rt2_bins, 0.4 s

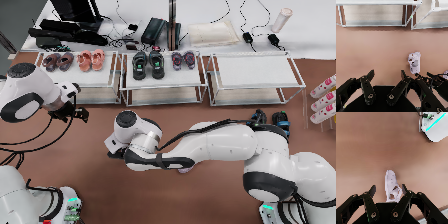R 253 227 108, -5 20 -98, 3 98 20, 85. L 335 438 253, 0 0 -100, 4 -100 0, 83. Camera 6 6 1012, 46 2 -89, 3 -100 0

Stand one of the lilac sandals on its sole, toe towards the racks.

0 129 128 129 128 128 128 3 128 128 128 128 128 128 5
